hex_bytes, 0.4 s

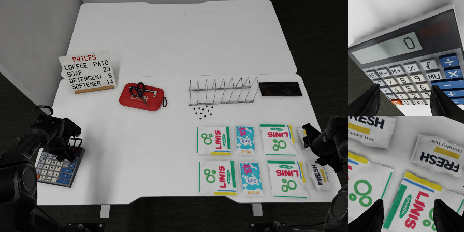R 464 718 245, 21 98 7, 33 0 -94, 51. L -451 777 270, -35 94 -4, 78 27 -56, 52. Camera 861, -2 88 48, 100 2 0

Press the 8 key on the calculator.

8008008008008008007AA73272F8A182E7987677B2
